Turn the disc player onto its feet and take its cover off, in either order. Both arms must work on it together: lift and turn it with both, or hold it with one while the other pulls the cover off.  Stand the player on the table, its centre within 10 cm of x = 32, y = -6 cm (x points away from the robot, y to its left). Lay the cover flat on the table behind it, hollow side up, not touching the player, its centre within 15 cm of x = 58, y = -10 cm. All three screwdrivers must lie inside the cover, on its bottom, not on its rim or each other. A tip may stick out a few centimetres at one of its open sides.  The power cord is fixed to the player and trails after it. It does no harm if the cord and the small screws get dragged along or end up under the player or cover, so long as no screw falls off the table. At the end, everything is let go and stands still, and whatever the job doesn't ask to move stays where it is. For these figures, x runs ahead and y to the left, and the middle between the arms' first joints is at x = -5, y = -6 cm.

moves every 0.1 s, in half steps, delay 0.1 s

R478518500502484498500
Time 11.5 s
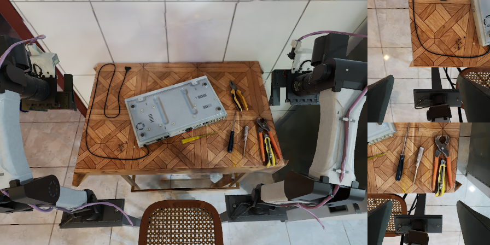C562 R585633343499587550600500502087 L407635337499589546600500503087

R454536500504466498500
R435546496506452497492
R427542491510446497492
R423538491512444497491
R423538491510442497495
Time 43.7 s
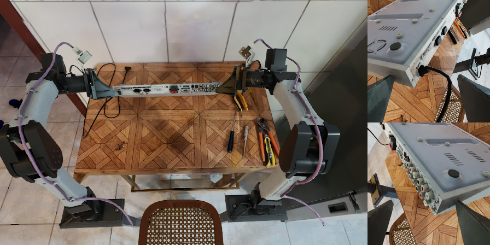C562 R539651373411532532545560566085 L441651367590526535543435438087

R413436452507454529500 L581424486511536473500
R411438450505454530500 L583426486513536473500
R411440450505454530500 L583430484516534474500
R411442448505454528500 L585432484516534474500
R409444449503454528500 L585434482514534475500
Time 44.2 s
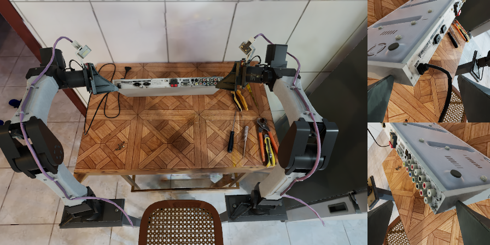C562 R538649377411530533545557569085 L441649372590524536543437435087

R410446444503454528500 L584436478510536475500
R410448438501454528500 L586438472508536475500
R409450434499454526500 L585440468508536477500
R409450432499454526500 L585440466508536477500
R409450432499454526500 L585442464508536477500
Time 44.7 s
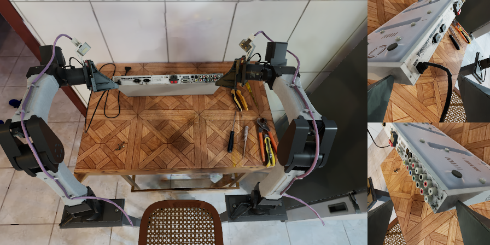C562 R538649379411529534545556570085 L441649374590524536542438434087

R411452430499454526500 L585442464508534477500
R411452430499454526500 L585442464508534475500
R411452430499454526500 L585442464508534475500
R411452430499454526500 L585442460506536475500
R411452430499454526500 L586442456504536476500
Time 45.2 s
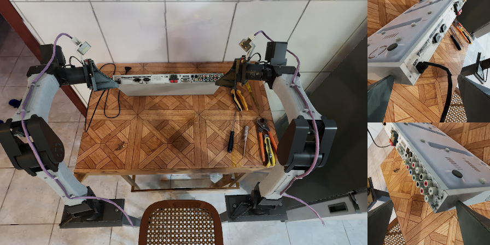C562 R538649379411529534545556570085 L441649374590524536543439433087

R411452430499454526500 L584442458506536475500
R411450430499454526500 L585440460506534475500
R411450430499454526500 L585440460506534475500
R409444455501452528500 L590436477506534475500
R408436479505450528500 L596432495508534477500
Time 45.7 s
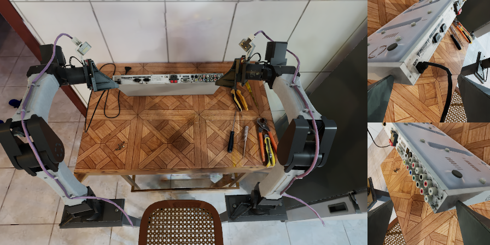C562 R538648380411530534545556570085 L441648375590524536543440432087

R403436493509450527500 L597432511510536477500
R401442493513450527500 L598436515508536479500
R401450490510452525500 L598444515506536479500
R398456488510454523500 L600450512506536481500
R398460482508454523500 L599454508504536483500
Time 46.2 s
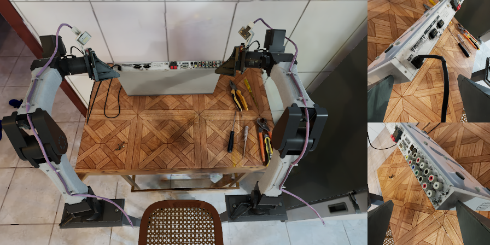C562 R538645393410526533543552574085 L440646388590520539544446428087

R397464478506456522500 L599458503504536483500
R397466474504456522500 L600462498505536485500
R397468470502456520500 L600464496503536486500
R421478473501468514500 L576474495501524492500
R447486475501480510500 L550486493500512496500
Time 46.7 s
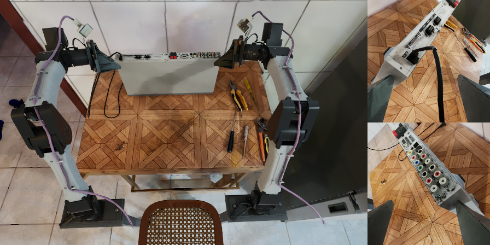C562 R538646402409524534542549577085 L440646396590520539543449426087

R453490472501482508500 L543490490500510498500
R477496486500490504500 L520496500500502504500
R500500498502500500500 L495504509501494508500
R514502499 L469504509501494508500
R530504499504498500500 L440506508503494508500
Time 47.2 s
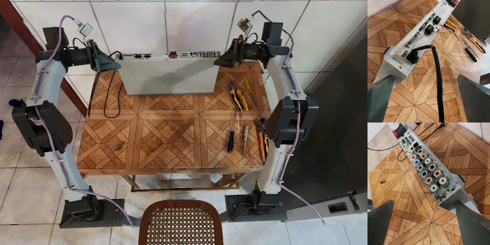C562 R538646402409524534542548577083 L440646395590521538543447427087

R538506500 L419504514511494509500
R532530515523500492500 L434524528532492515500
R514564525537500488500 L467544535550492521500
R498594522541502484500 L504566526548494521500
R493594513538504482500 L521562514540492520500
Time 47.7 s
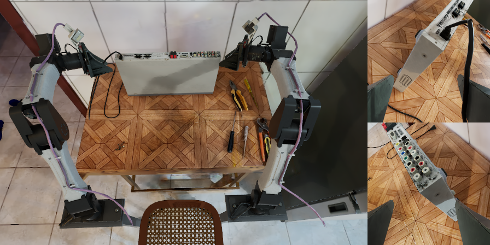C562 R544654406410522538543534584083 L429659400588517544548464420087

R491576511544506480500 L524546516540488522500
R487562511548506479500 L520540520540484522500
R484532504533504485500 L510516517526484516500
R486522499525504488500 L504510518517484512500
R488518505525504490500 L500504524521484512500
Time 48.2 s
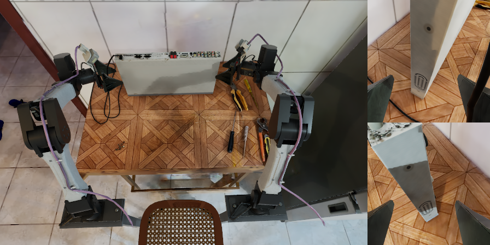C562 R544669409413520545547508588083 L434671402587513548550488414087

R488528505527504489500 L501514526523484514500
R486536503523504488500 L504524526521484512500
R486534499513504491500 L502520524513484509500
R476526496505504493500 L508516521503484506500
R469520495 L512512521498484504500
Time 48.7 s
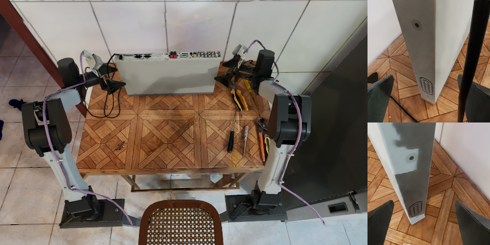C562 R544672411414517549548492587083 L436673403585510552552503414087

R465520493 L516510523498486504500
R467516493 L516506521498486504495
R471516495 L512504521498486504495
R473514495 L510504521498486504500
R477514494 L508502521498486502500
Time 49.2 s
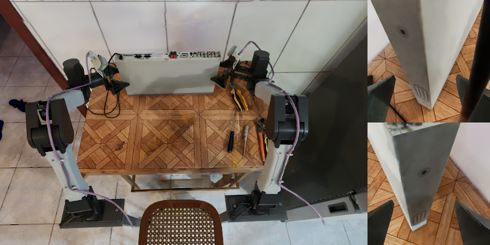C562 R539673411414517549548490587083 L440674404585511552551503414083

R477514492496504500491 L506500520498486502492
R479516492496504500491 L506502520498486502492
R481516492494504501484 L502502518498486502485
R483514492494502501489 L500500518500486504489
R487512493494502501494 L496500518500486504494
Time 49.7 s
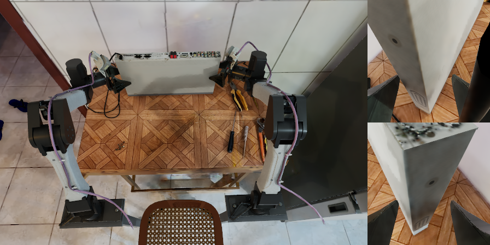C562 R537673411415517549548489587064 L442675404585511552552503414065

R487512493 L496498518500486504500
R487512493 L496498518500486504500
R487512493 L496498518500488502500
R489512493496502498466 L495496515500490502466
R496508496498502500466 L495496513500492502466
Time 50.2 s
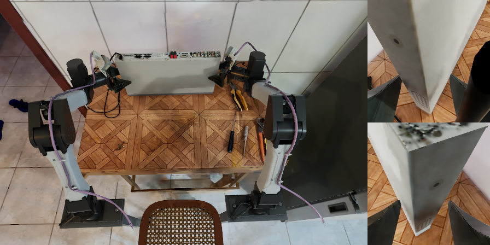C562 R536674410414518548548492588051 L442675405583512554554503416051

R500500500500504500479 L497496508500494502480
R500500500500502500479 L501496506500496500483
R500500500500502498479 L501496506500496500483
L500496504500496500483
L500496504
L500496504
L500496504
L500496504
L500496504
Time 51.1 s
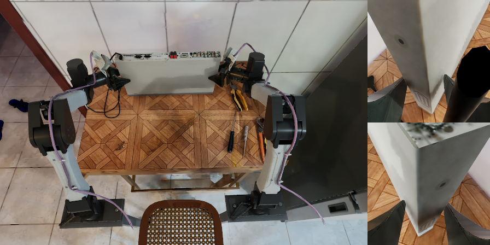C562 R536674410414518549548492587051 L441675405583512555555504416049

L498496504
L500496504
L500496504
R483478492500494502490 L518478494498506498490
R466456481498486502490 L535458485497514494490
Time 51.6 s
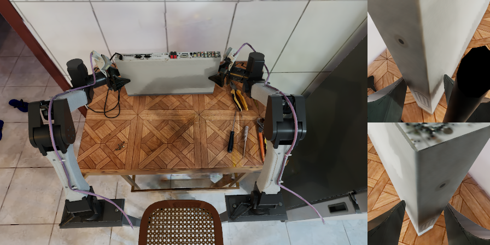C562 R536674410415518549548492587051 L441675405583512555555504416049

R466440483500486502490 L533442487497512494490
R469424487503486506490 L531424489499512494490
R467414487507484509490 L531414489501514494490
R467402487509482509490 L529402491506514495490
R467394487511482511490 L529394491510514495490
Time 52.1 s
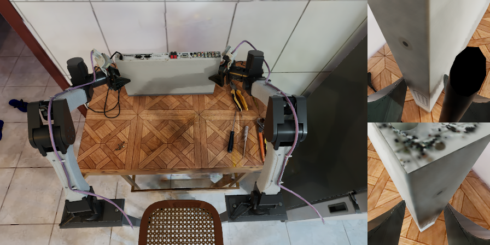C562 R536674409417525550551496586051 L442675405582516555556498417049

R465386487515480513490 L529386489512514495490
R463380475511480513490 L524380478509514493490
R460372464507480511490 L521374466503514494490
R456368444503480512490 L517368448499514492490
R456368458513480513490 L514370458507514493490
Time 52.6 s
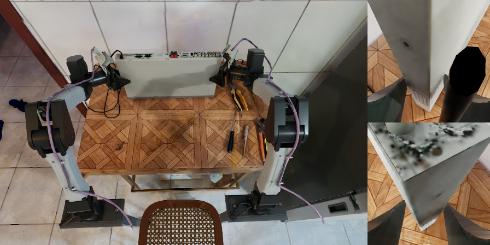C562 R537674405418533548552506585051 L442675401582522553556489418049

R453364450515480515490 L510366453511514493490
R452364460521480514490 L510366463517514492490
R457364468524480516490 L513366469519514492490
R453366450522480516490 L509372449515512490490
R453374450520480516490 L509378451513514491490
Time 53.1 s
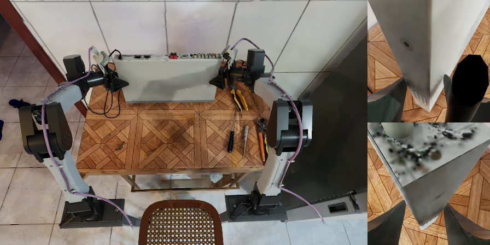C562 R536673400419536546553512584051 L441673397582525551556485418049

R451372430515480515490 L505380429509514489490
R453368448522478516490 L507380447513512489490
R455370454522478516490 L509382449513512489490
R454374442522478518490 L506386439511512487490
R452380416514478517490 L502394413505512487490
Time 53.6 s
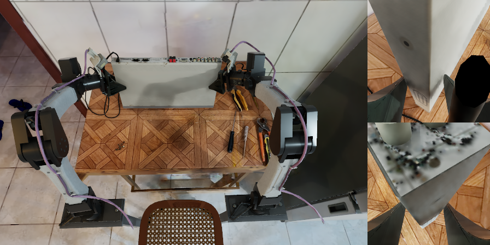C562 R535672392420540545554517582051 L440670389582528550556481419049

R453382428516478517490 L503396425507512485490
R454378444522478518490 L504394441511512485490
R456382438522480518490 L502396436509512485490
R454392414514480519490 L499404410503512486490
R454392416514478519490 L500406412504512483490
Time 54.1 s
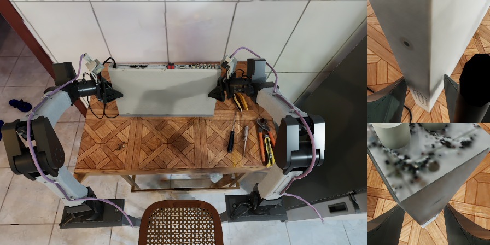C562 R533671378420544541555525580051 L438669376582533546555474421049

R454390420516480519490 L500408416506510481490
R458394418516480519490 L502410413506510481490
R458400422514482519490 L502414419504510482490
R460404421512482519490 L500418420504510480490
R460406421512482519490 L500422420504508480490
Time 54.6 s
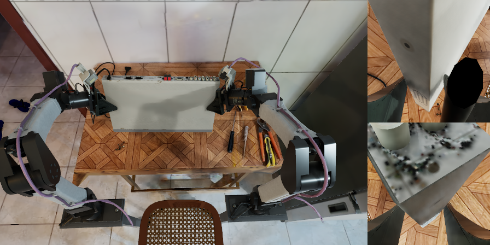C562 R530670362421548537555532577051 L435667360582539542555466424049

R464408437514482519490 L504422435508508477490
R466412439514484521490 L504424437508506477490
R466416435510484521490 L502428434506504477490
R467440427498486520490 L499448432498502476490
R468458435490488521490 L500468442494500475490
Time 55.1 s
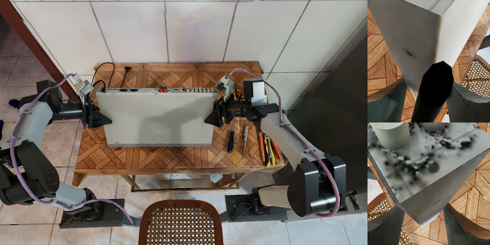C562 R527670346421552531555540574051 L433668344582546535555456429049

R472460459496488520490 L503470466499498472490
R475478490492490521490 L508488497497496472490
R478490518492492521490 L512504525495496470490
R478484526494492521490 L515500529493494469490
R479498530488492521490 L517512531487494469490
